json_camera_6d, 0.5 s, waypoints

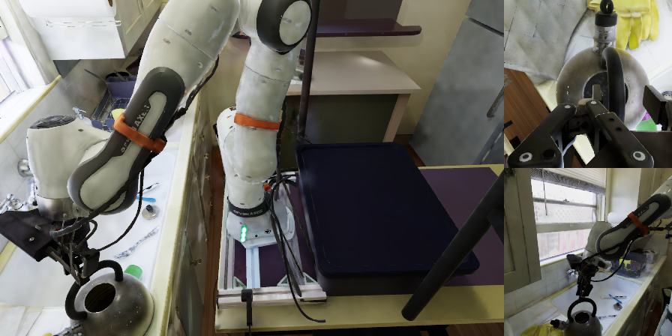R -380 230 645, -13 90 41, -86 -31 40, 43. Camera 852, 0 -75 -67
{"arm": {"position": [-0.380, 0.230, 0.645], "rotation": [-0.487, 0.305, -0.819, -0.863, -0.310, 0.398], "gripper": 0.043}}

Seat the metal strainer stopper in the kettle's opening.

{"arm": {"position": [-0.383, 0.179, 0.678], "rotation": [-0.409, 0.331, -0.850, -0.910, -0.219, 0.353], "gripper": 0.042}}
